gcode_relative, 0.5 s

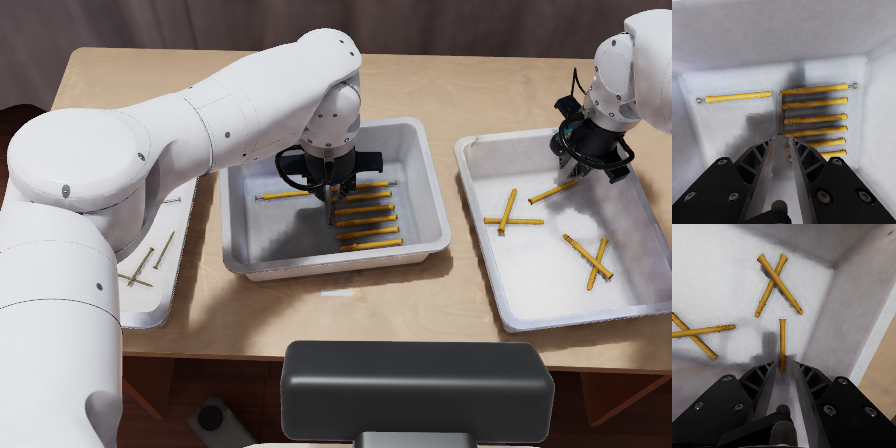R 549 -315 67, 10 5 -99, 90 43 11, 17. L 492 43 58, 0 -1 -100, 5 -100 1, 16. Camera -10 32 835, 51 1 -86, 1 -100 0

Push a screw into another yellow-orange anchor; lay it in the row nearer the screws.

T1 G91 G1 X0.8 Y0.2 Z-17.4 A0.5 B-1.6 C0.5 S17.2
T2 G91 G1 X-2.1 Y2.2 Z-14.9 A0.0 B-0.1 C-1.1 S17.2
